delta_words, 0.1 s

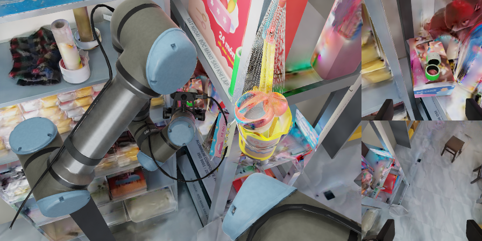R 349 540 194, 35 89 30, 65 0 -76, 88. L 16 1000 740, 5 65 76, 100 0 -7, 87. Camera 1197, 0 82 57, 100 0 0

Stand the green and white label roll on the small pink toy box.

done
